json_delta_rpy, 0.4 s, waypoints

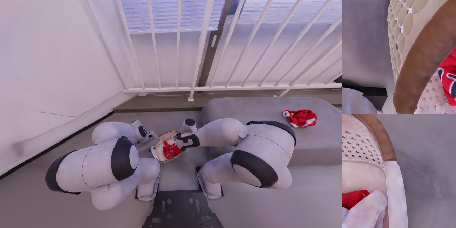R 284 -51 162, 10 9 -99, 44 -90 -4, 39. L 178 222 159, -48 -41 -78, 37 -90 24, 37. Camera -107 52 978, 63 0 -78, -2 -100 -1

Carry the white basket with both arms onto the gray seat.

{"right": {"rotation": {"roll": 0.0, "pitch": -0.1, "yaw": 0.2}, "grip": 0.09}, "left": {"position": {"x": -0.1, "y": 0.0, "z": -0.2}, "grip": 0.13}}
